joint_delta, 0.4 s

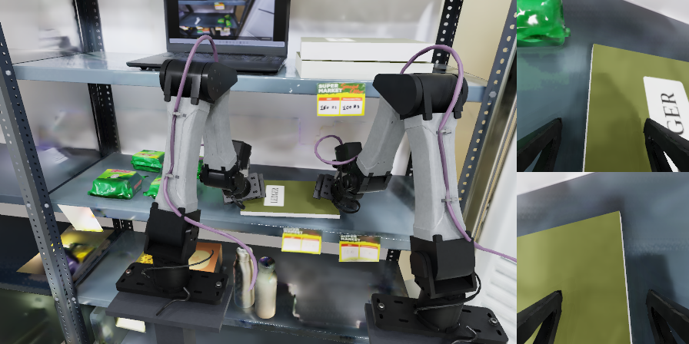R joints 22 115 43 36 3 23, 430 -69 28, 76 24 -60, 9 -96 -28, 71. L joints -10 111 31 44 -3 -22, 409 167 23, 81 -9 -59, 9 -96 27, 70. Camera -458 0 498, 90 14 -42, 16 -99 2

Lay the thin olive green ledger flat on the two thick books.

R541522522502534521499 L449511519476464464500
